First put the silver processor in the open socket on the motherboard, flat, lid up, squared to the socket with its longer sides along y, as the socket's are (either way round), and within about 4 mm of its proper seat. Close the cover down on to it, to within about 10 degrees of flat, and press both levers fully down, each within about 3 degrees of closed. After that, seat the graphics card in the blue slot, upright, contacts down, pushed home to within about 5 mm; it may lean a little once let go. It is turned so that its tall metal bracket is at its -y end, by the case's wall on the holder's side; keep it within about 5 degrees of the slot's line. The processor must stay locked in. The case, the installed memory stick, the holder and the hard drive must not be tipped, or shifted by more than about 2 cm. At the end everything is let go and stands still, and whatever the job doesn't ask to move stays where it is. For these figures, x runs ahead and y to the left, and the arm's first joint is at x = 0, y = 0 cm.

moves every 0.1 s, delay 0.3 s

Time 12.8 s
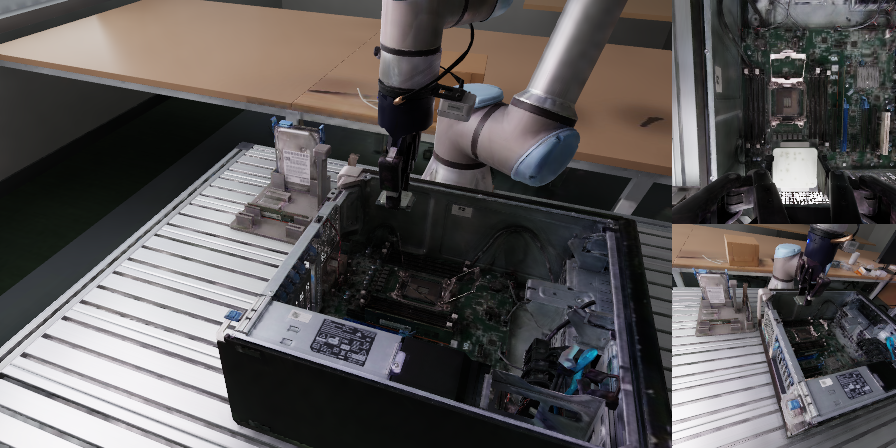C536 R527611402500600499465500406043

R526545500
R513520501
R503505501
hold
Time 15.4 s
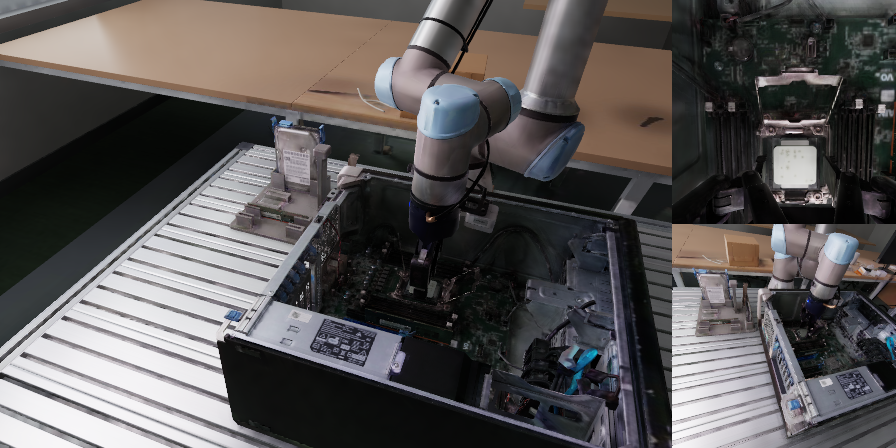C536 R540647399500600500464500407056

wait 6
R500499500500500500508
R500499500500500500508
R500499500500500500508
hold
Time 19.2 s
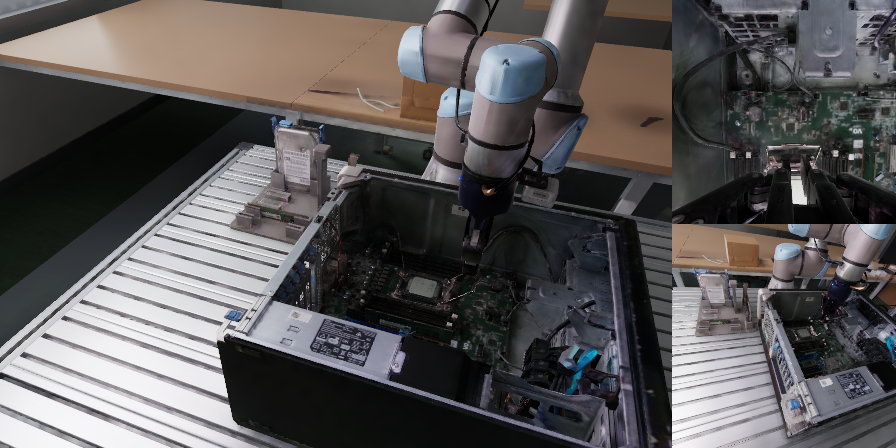C536 R556633393500600500465500406008

R510503496
R509507497
R507512498
R504516500
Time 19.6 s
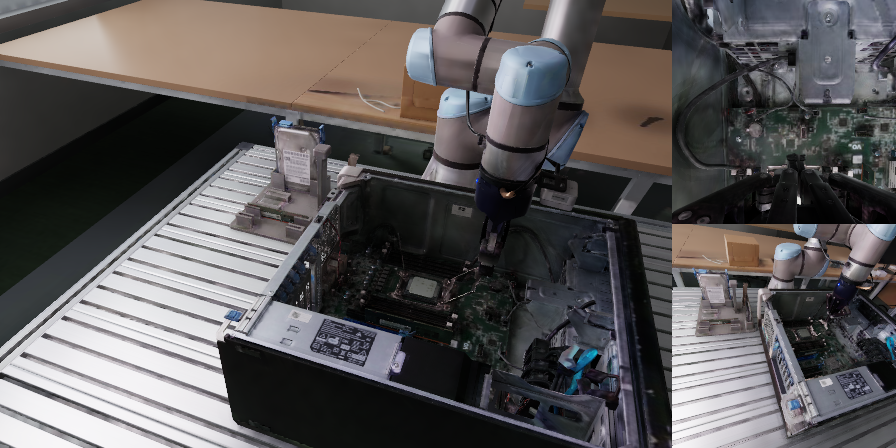C536 R561633391500600500465500406002

R501511501
R495505503
R490499505
R485498507
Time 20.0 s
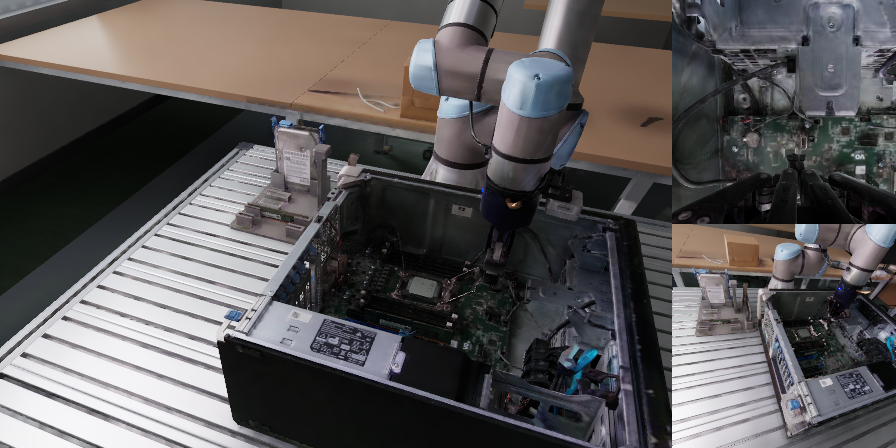C536 R563637390500600499465500406002

R486498507
R486497507
R487496506
R486495506
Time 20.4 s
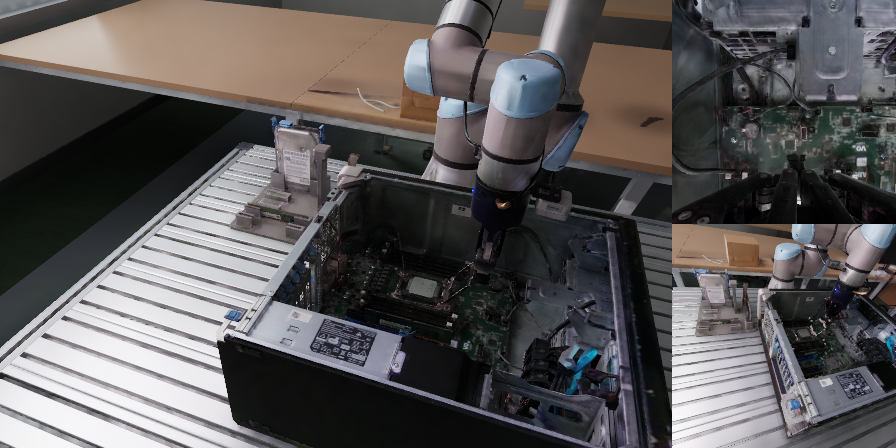C536 R560636391500600499465500406002

R486495506
R486494506
R486495506
R485496505
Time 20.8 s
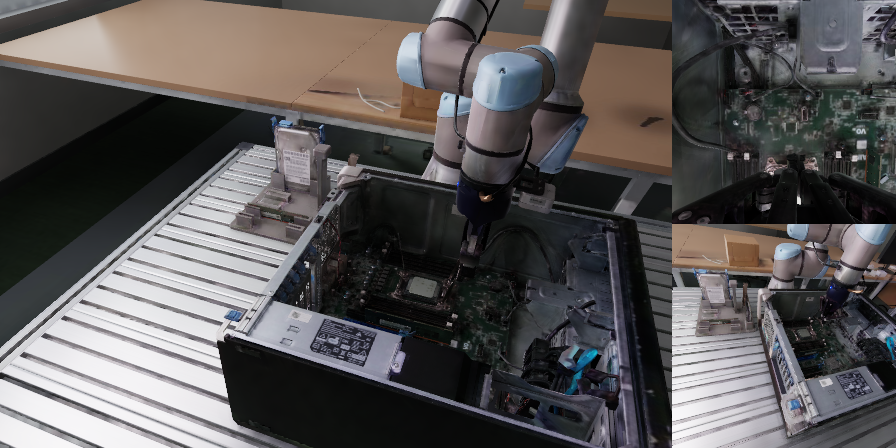C536 R554635394500600500465500406002

R484497505
R490498503
R491502504
R490505504
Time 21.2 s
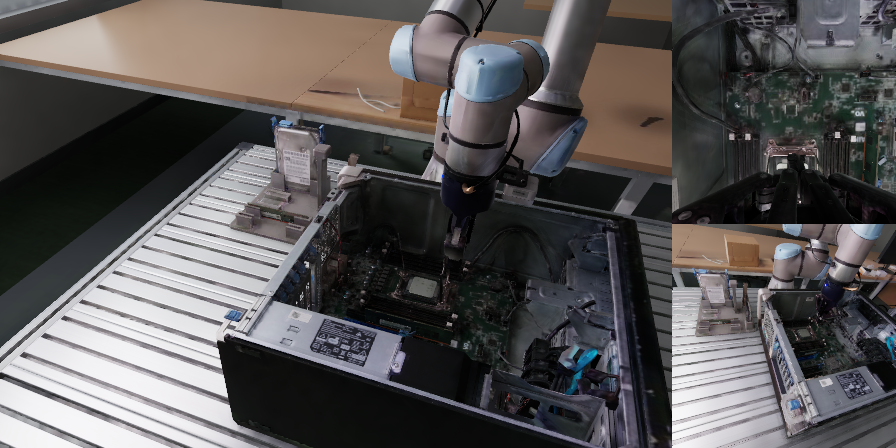C536 R549633396500600500465500406002

R488506505
R489507505
R489509505
R490510505
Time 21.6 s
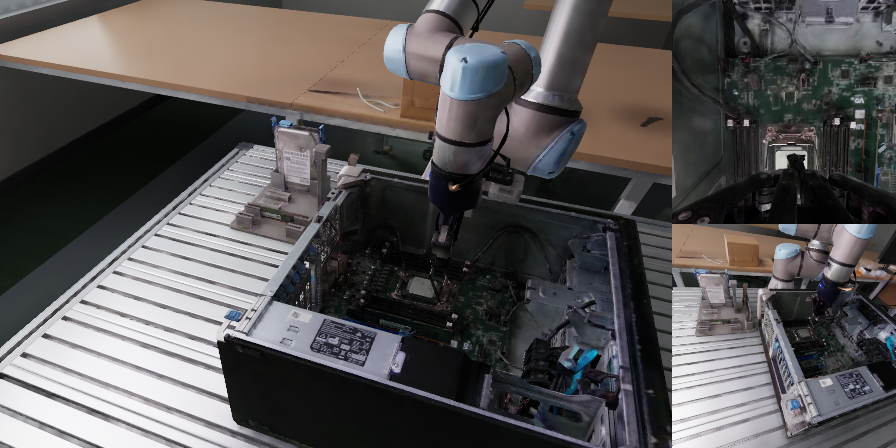C536 R545634397500600500465500406002

R492511504
R493511504
R493511504
R494511503
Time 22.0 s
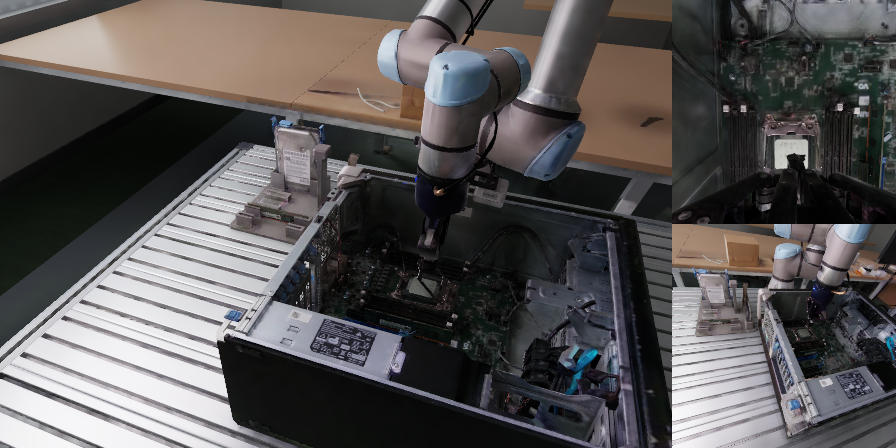C536 R541637398500600500465500406002

R496511502
R497510502
R498508502
R499507502
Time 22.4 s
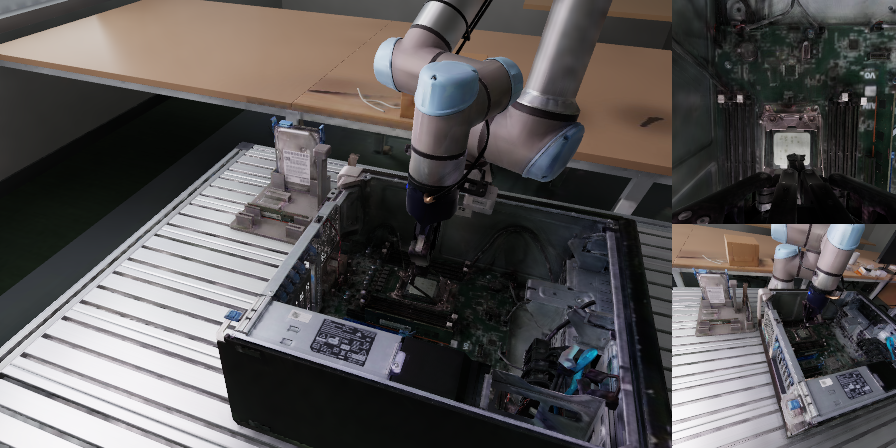C536 R538640399500600500465500406002

R499508502
R499508502
R499506501
R500505501
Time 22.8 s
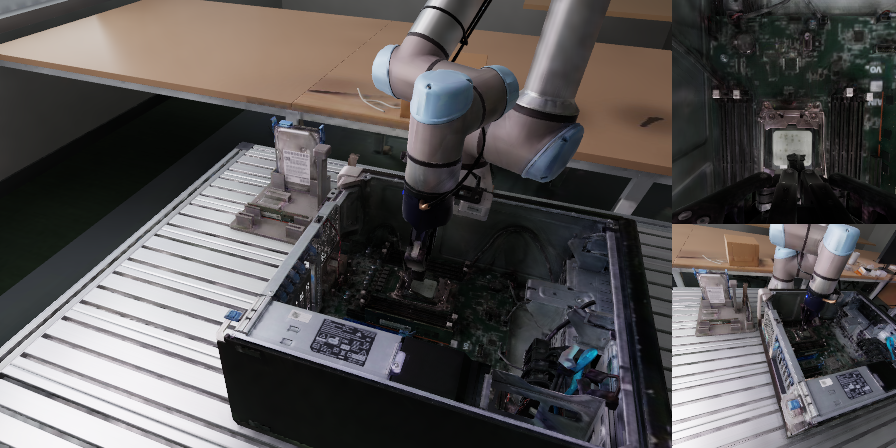C536 R537643400500600500465500406002

R500505501
R501504501
R501503501
R501503501
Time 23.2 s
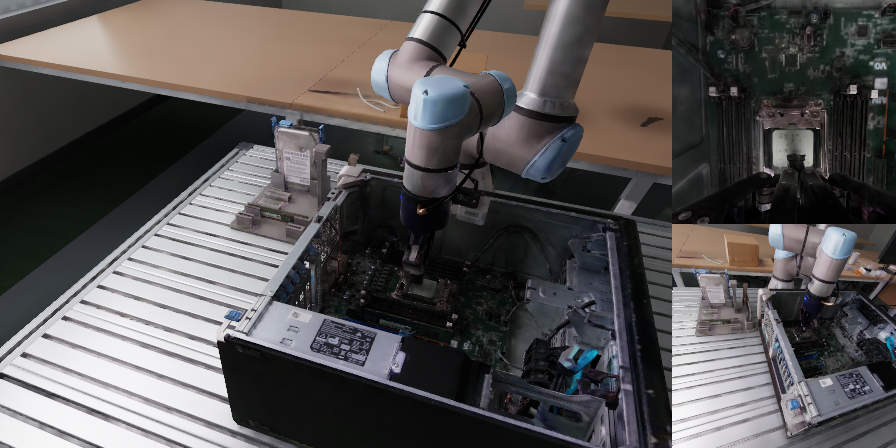C536 R537645400500600499465500406002

R501503501
R501502501
R501498502
R501495502
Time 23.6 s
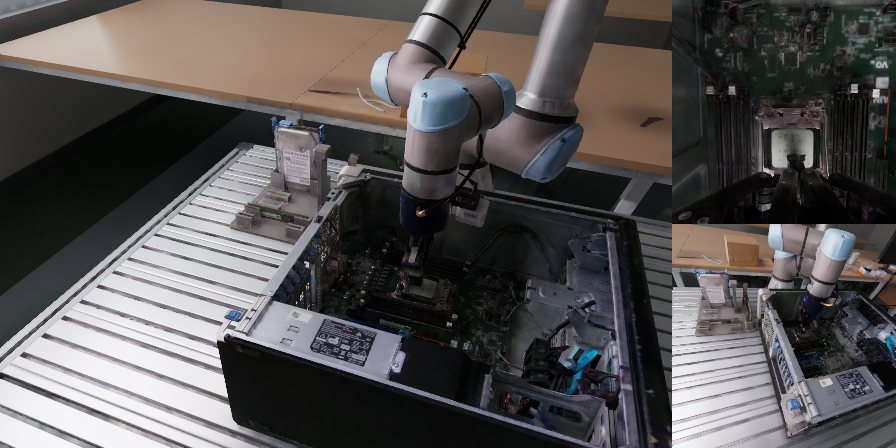C536 R537646400500600499465499406002

R501491501
R500489499
R500492499
R500496500
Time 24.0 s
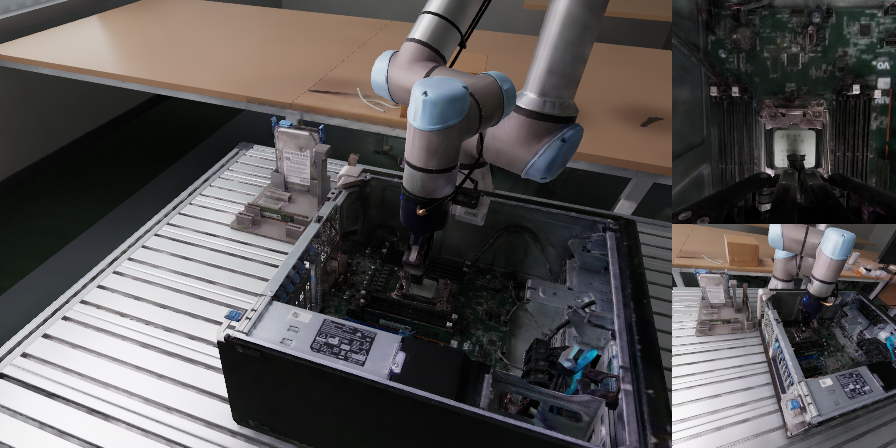C536 R537645400500600500465500406002

hold
hold
hold
R497500495
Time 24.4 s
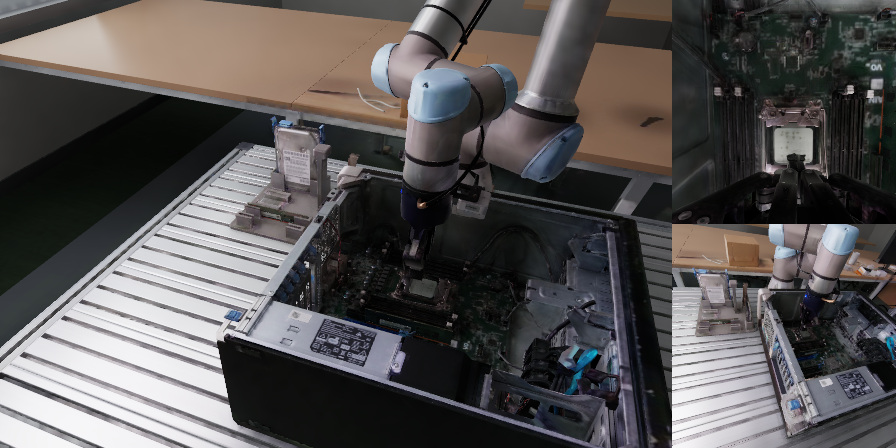C536 R537643400500600500465500406002

R493499490500500499498
R490499486499500498498
R491498487
R491499487499500498498
R491498488499500498498
R492499488
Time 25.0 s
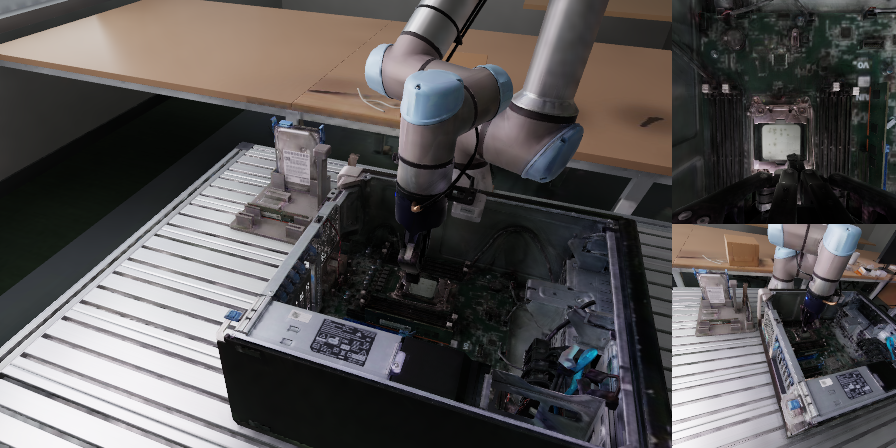C536 R534642397502600499465500406002

R493503491
R494507493500500499498
R496509495
R496507496
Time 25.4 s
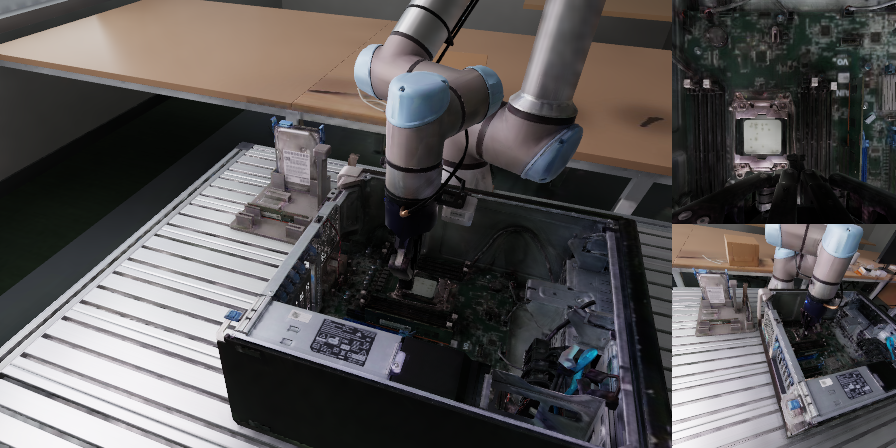C536 R531642392504600498465499406002

R498507497
R499507498
R500506500
R501506501
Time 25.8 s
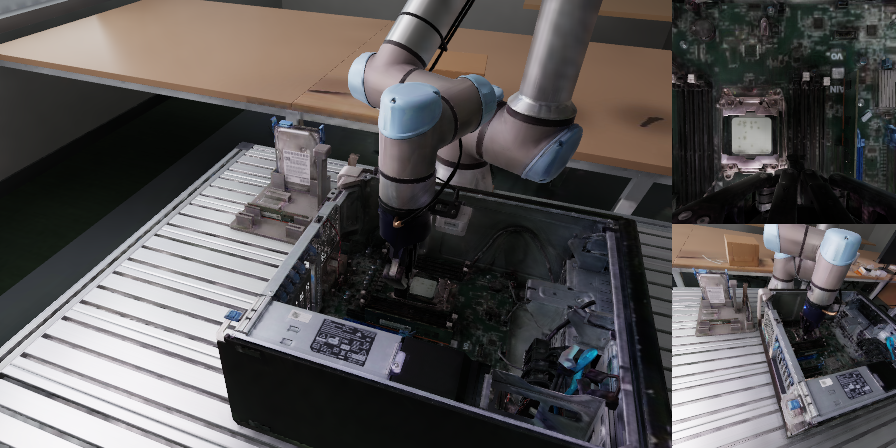C536 R530644391505600498465500406002

R501505501
R501504500
R501503501
R501502501
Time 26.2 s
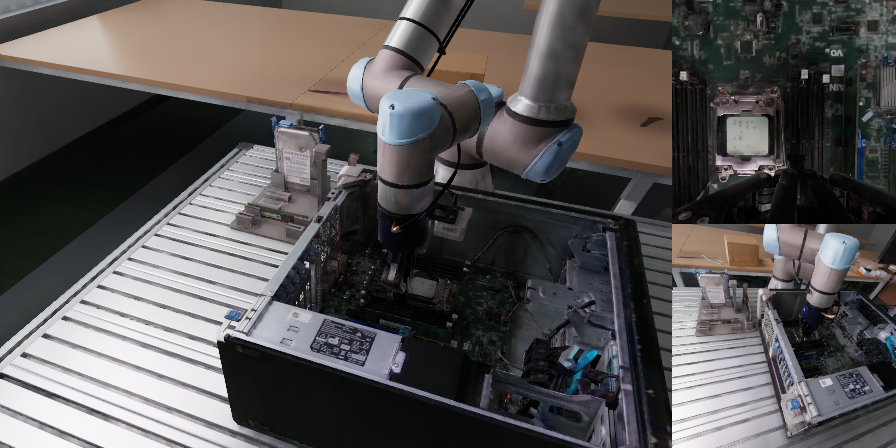C536 R529646390504600498465500406002

R501502501
R501498500
R501495500
R501489500
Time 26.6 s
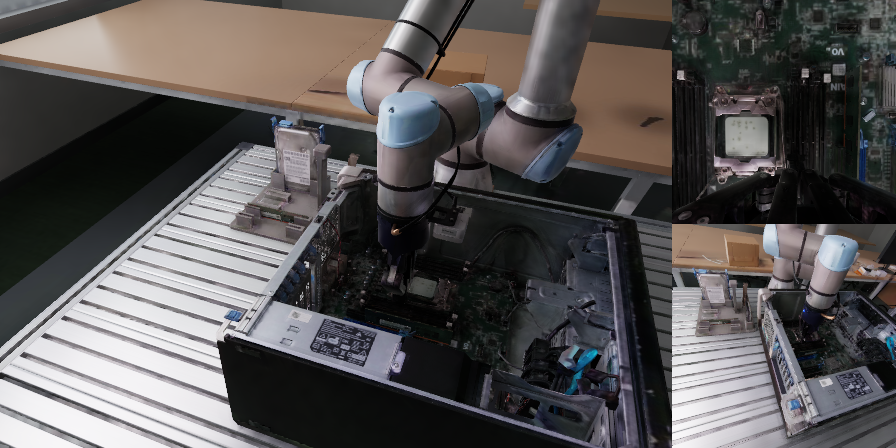C536 R529647390504600498465500406002

R500485500
R500489500
R500495499
hold
hold
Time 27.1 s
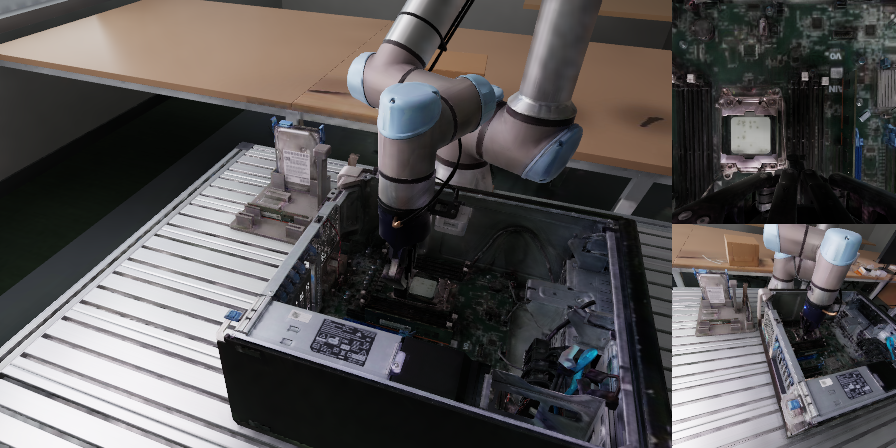C536 R530643391505600498465500406002

hold
R498497503500508501498
R496495507501516502498
R495494511502522503498
R496495512502522504498
R496495511502522504498
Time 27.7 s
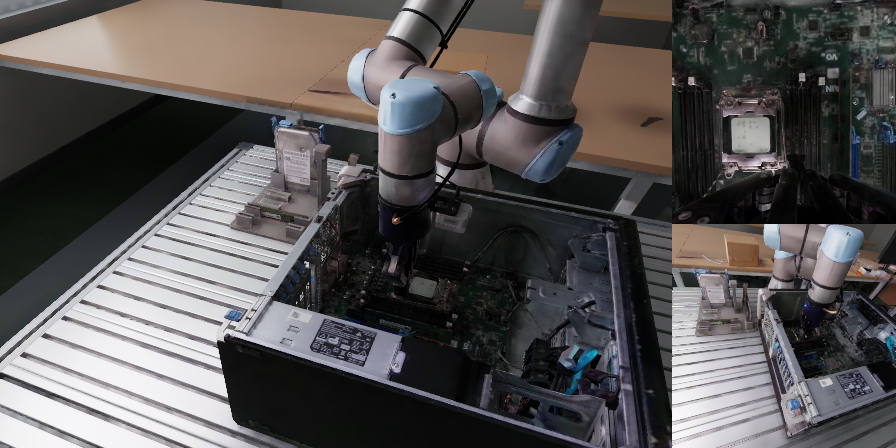C536 R529642391504600498460500408002

R495494511501522504498
R495495511502522503498
R495494512502522504498
R496495511502522504498
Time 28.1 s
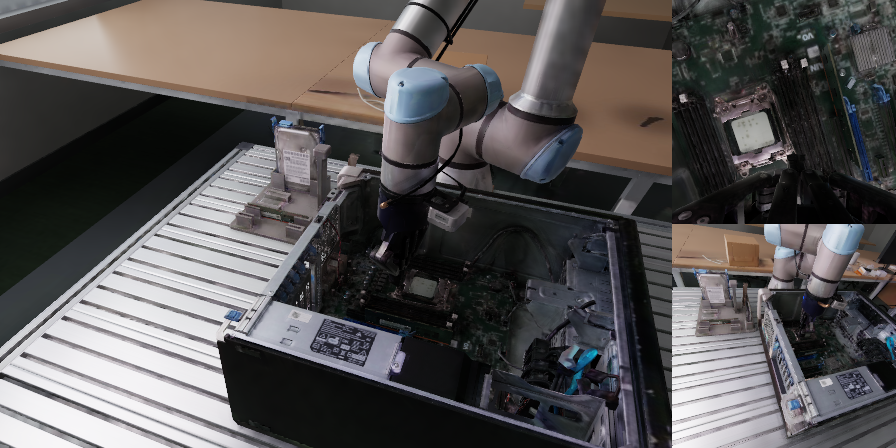C536 R528640394499600499436499423002

R496494510501522504498
R497496511501522503498
R497496511502522503498
R496496511501521504498
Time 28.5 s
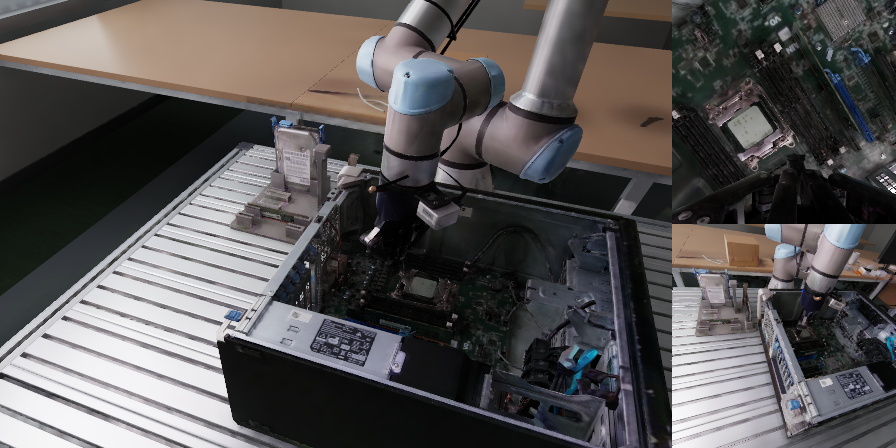C536 R526638398494600502417496444002

R496496511501521504498
R496496511499521505498
R496497512499522505498
R496497511499522505498
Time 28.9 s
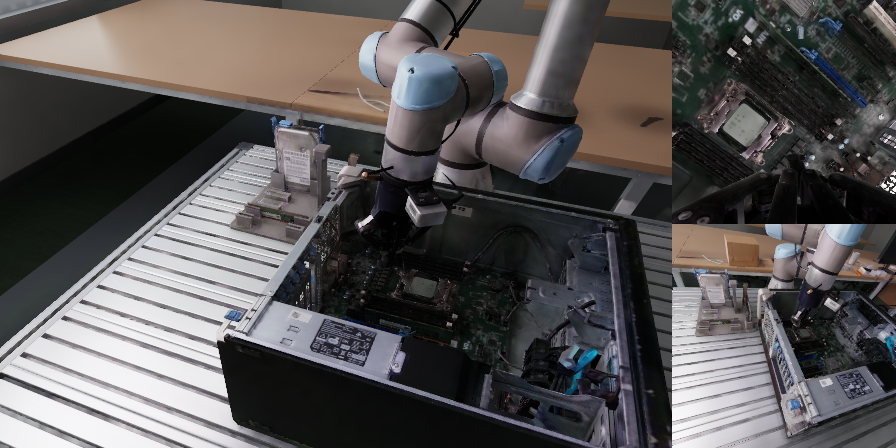C536 R524636402491599506405493469002

R496497510499522505498
R497498511500522504498
R497498511499522505498
R498498511499522504498
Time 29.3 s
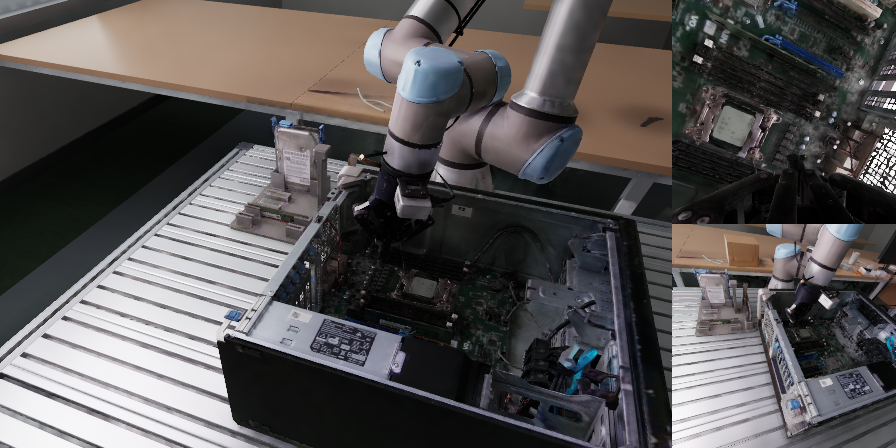C536 R523635405486599508401487496002

R498498510499522505498
R501499512500515503498
R503500514500508502498
R506500515
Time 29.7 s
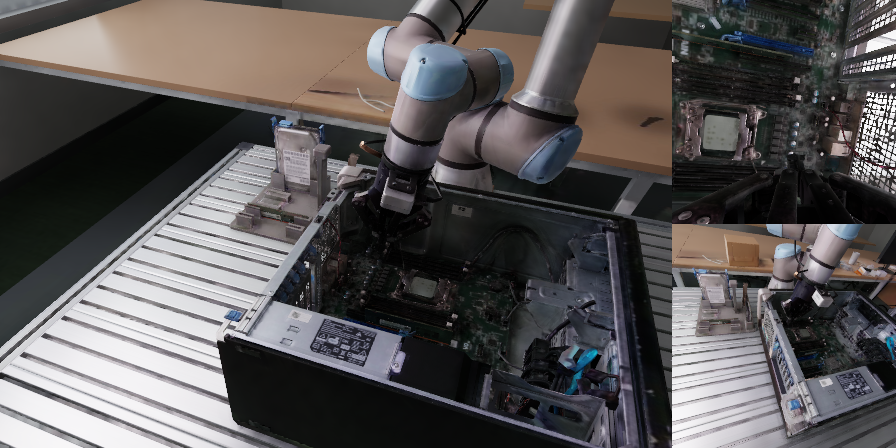C536 R522634409483598510405481523002

R508500515
R509500513
R511499507
R513498501
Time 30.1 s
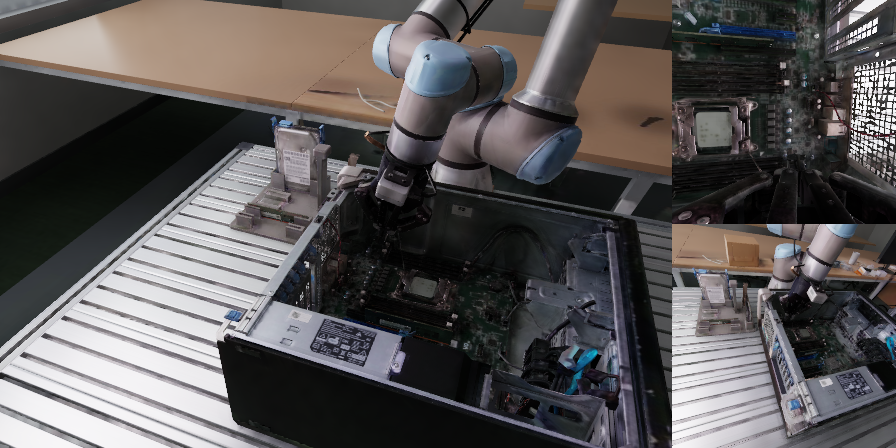C536 R523633413482598512408479533002

R516497497
R513497497
R512498496
R513499495
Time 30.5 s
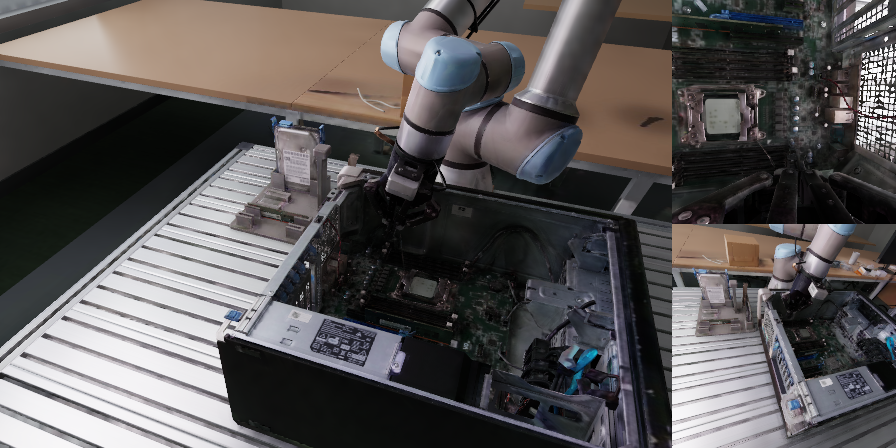C536 R527633415482598512408479533002

R513499495
R513501495
R513502495
R514504495
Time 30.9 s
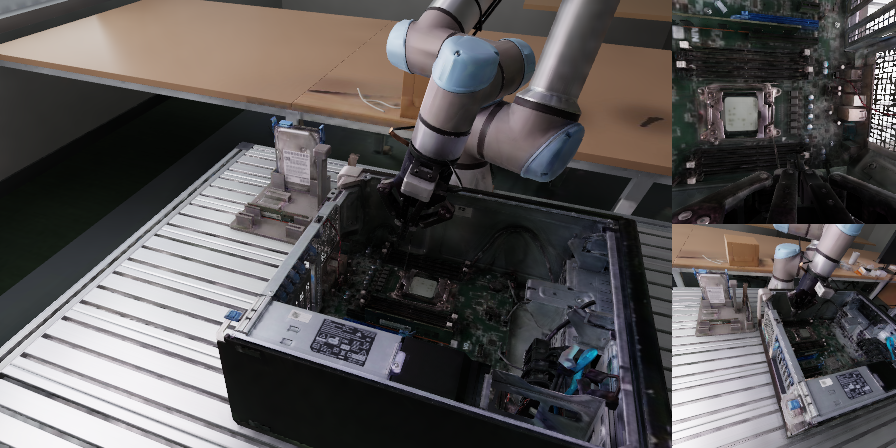C536 R532632414482598512408479533002

R514506496
R513508496
R513509496
R512510497
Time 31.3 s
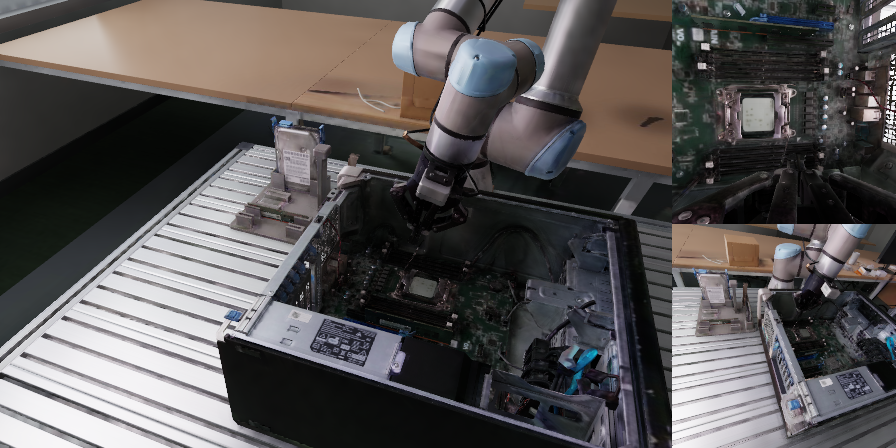C536 R537633411482598512408479533002

R511511497
R510511498
R508512498
R508513499
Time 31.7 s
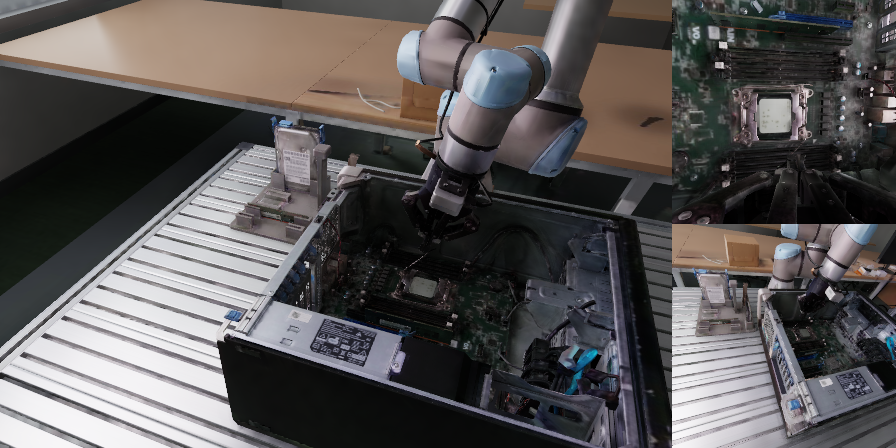C536 R541636410482598512408479533002

R506512499
R505512499
R504512500
R503510500
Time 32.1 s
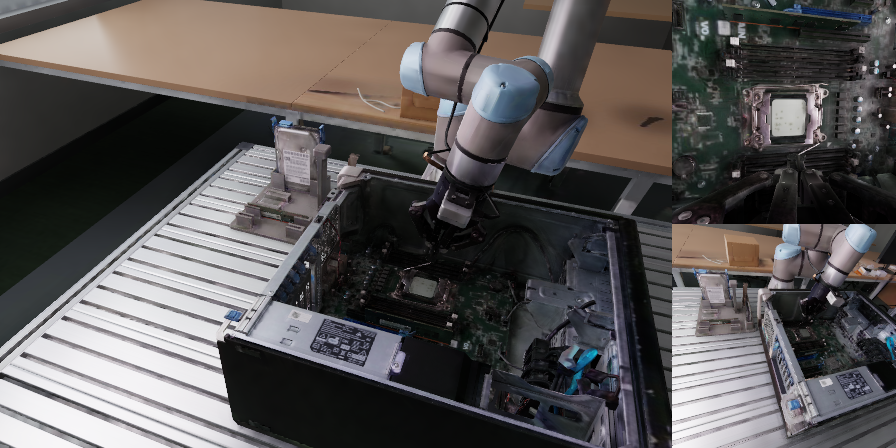C536 R544640409482598512408479533002

R503508501
R502507501
R502507501
R501505501
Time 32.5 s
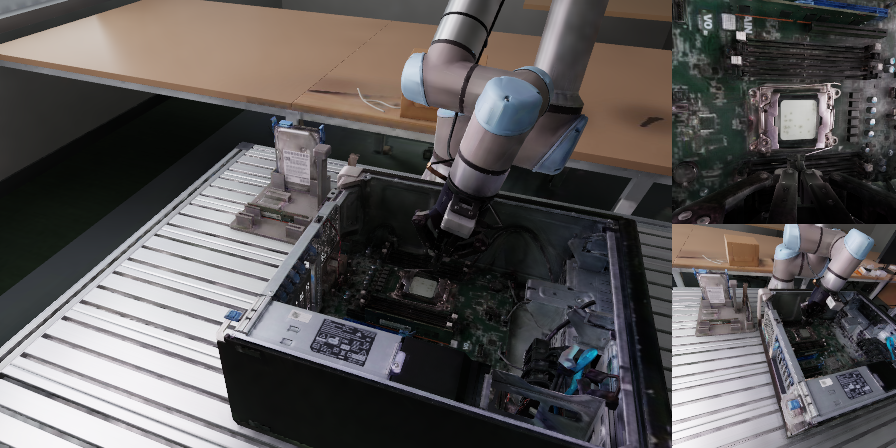C536 R546644408482598512408479533002

R500504501
R500503501
R500502501
hold
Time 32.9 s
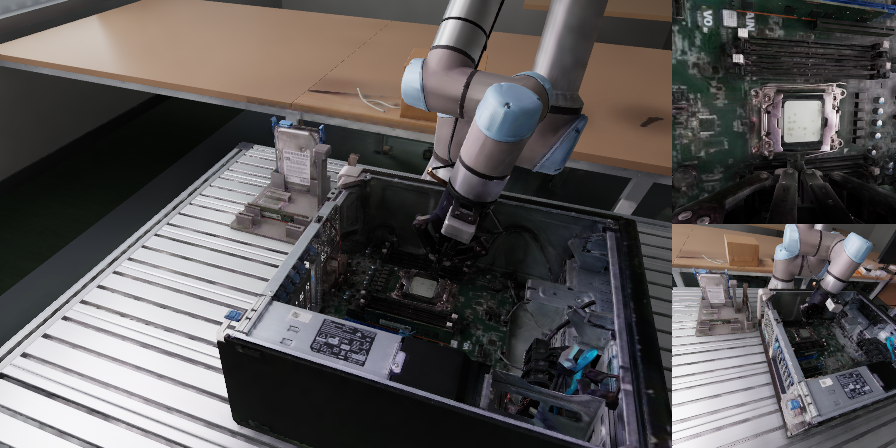C536 R546646408482598512408479533002

R500498501
R500495501
R500490501500500500521
R500487500500500500521
R500485500500500500540
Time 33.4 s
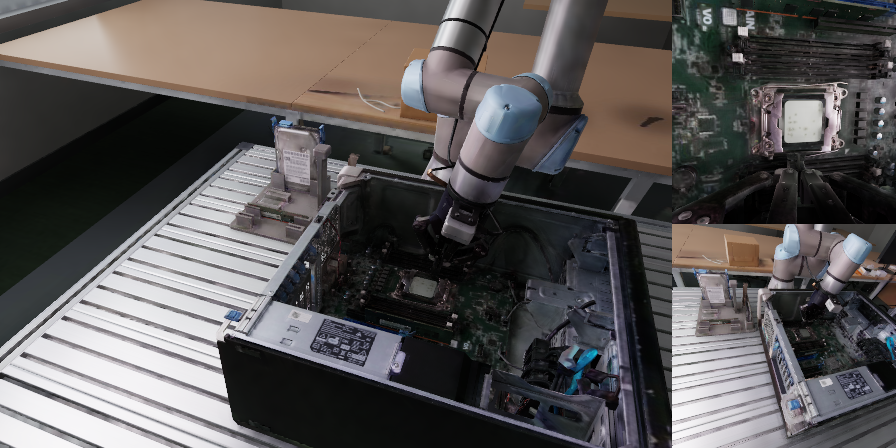C536 R546646408482598512408479533002

R499485499500500500529
R499490499500500500522
R499495499500500500512
hold
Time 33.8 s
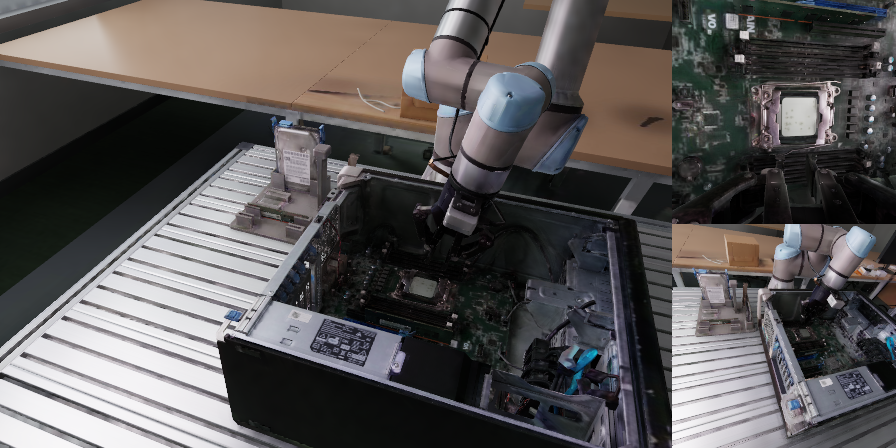C536 R546642409482598512408479533028

hold
R497495498
R489483495499500497500
R478466491498501494500
R470449491496501491500
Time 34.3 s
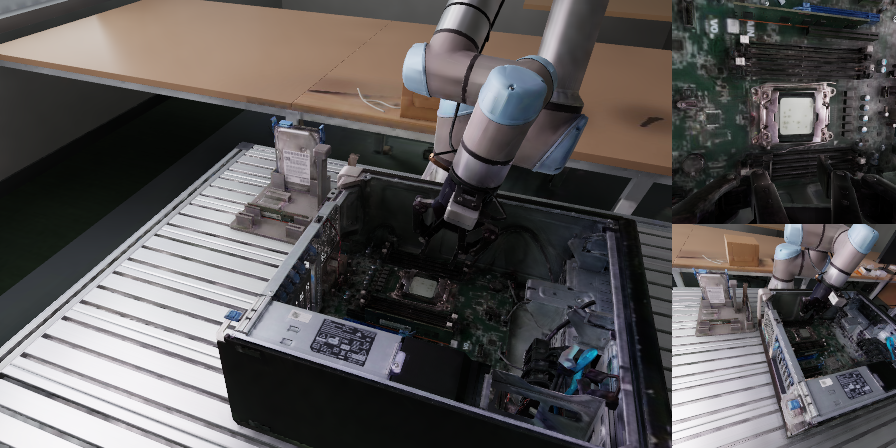C536 R546640408482598512408479533045

R467438494494501491500
R468432499493500491500
R473434504493500493500
R481444506494500494500
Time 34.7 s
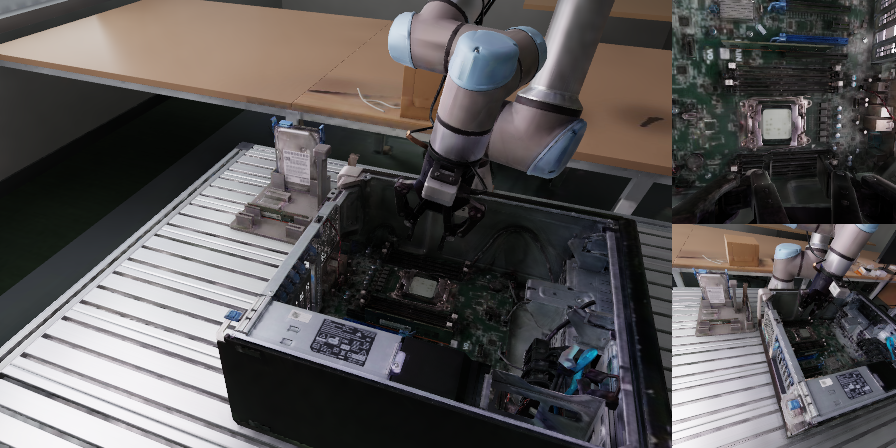C536 R538627406490599509407488534045

R489463506496500497500
R495483503
R499496501
hold
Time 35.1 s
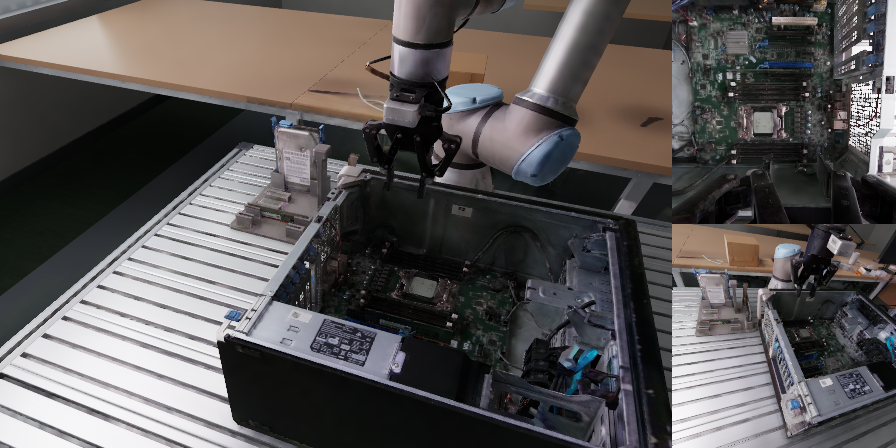C536 R529604407499600501406499535045

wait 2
R495500504
R483503515501501500500
R467506533503501499500
R456511551506501498500
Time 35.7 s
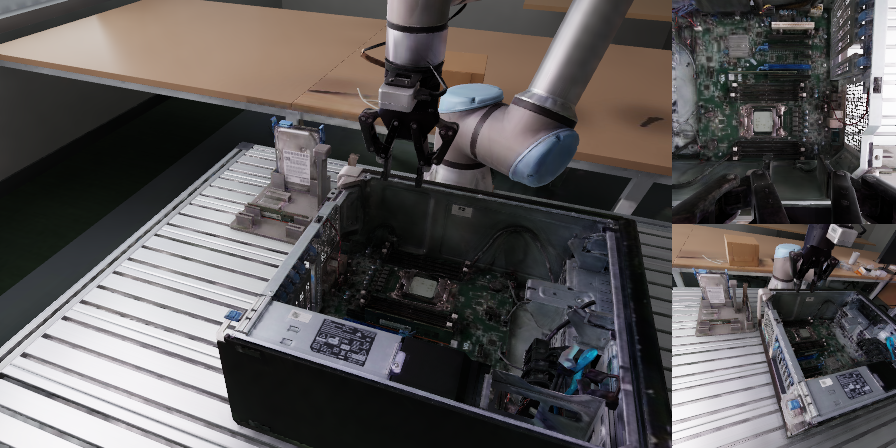C536 R528602407500600501406500535045

R453512565507500496500
R457513573506500495500
R466512575505501494500
R476511570504501494500
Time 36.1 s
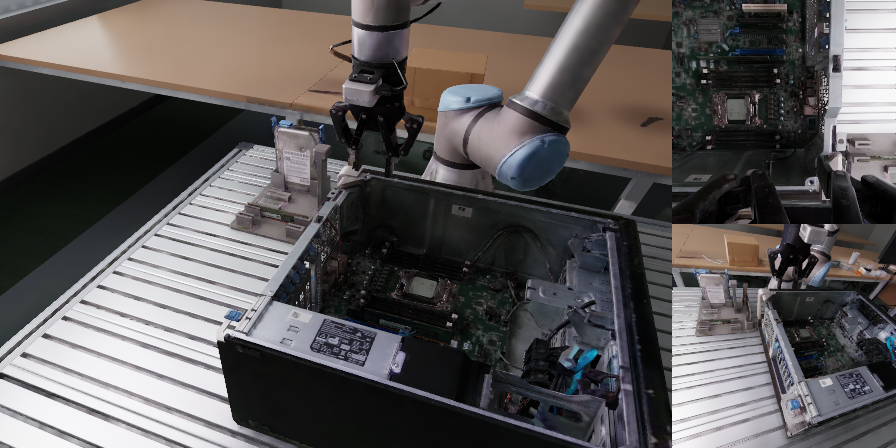C536 R516604420501600505407499536045

R485509557503501495500
R493506537502500496500
R498503517
R501501504
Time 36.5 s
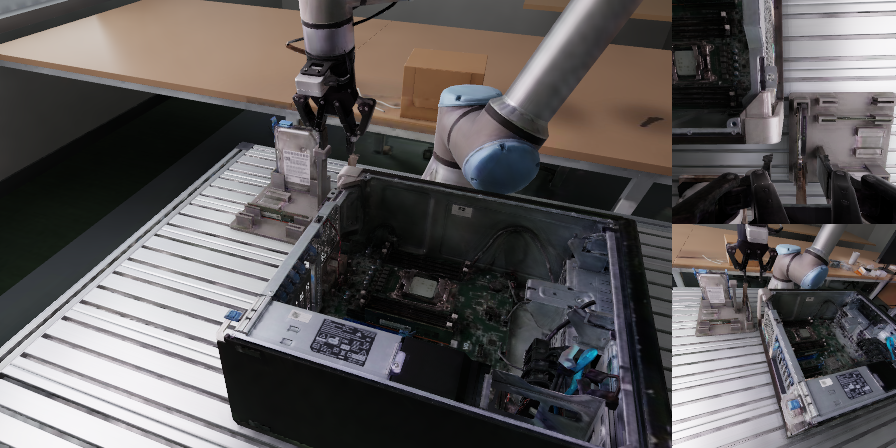C536 R504608446508599511407503537045

hold
hold
hold
R499508500
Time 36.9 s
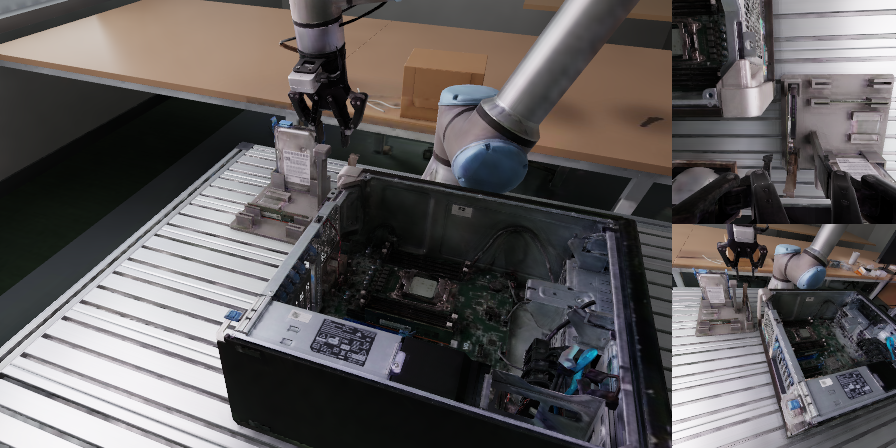C536 R503609452510599512407505537045

R497527501
R498549501499500499500
R501562501
R505558501
R506542501
R504519500
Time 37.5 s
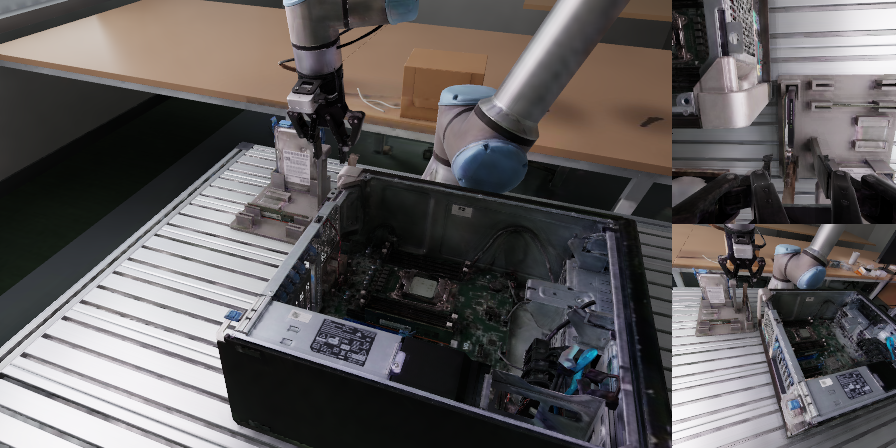C536 R502620453511599512407506537045

R502506500
hold
hold
hold
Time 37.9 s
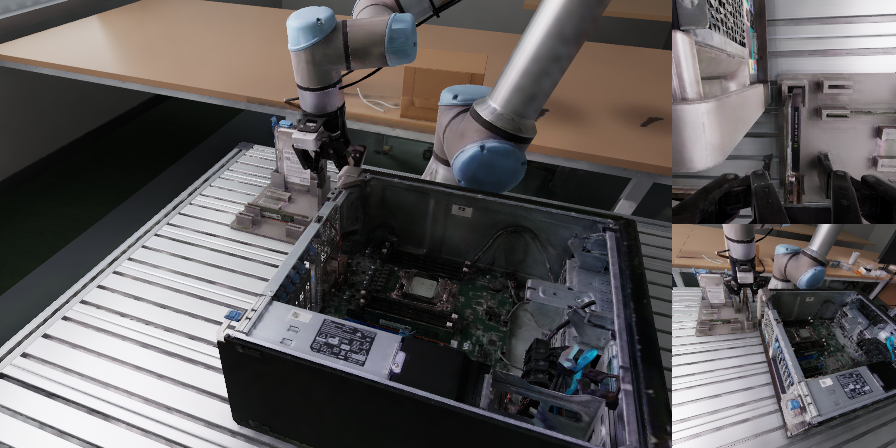C536 R503633453511599511407506537045

R499503499
R497506499501500501500
R498511499
R500514500
R501514500
R500512500
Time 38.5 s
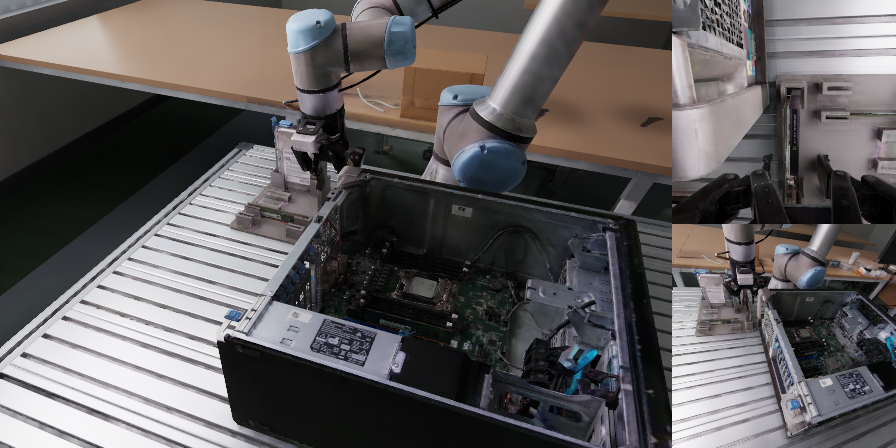C536 R503634453510599512407505537045

R500508500
R501506500
R501503500
R501502500
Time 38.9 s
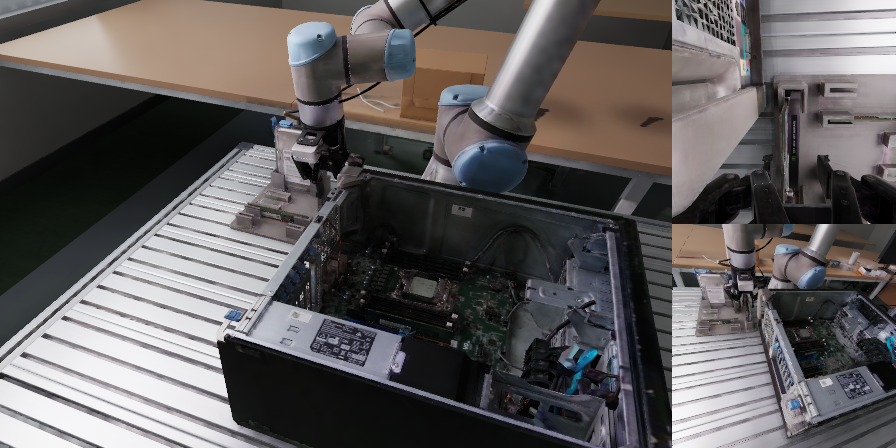C536 R502639453510599512407505537045

hold
hold
R500501500500500500460
R500501500500500500460
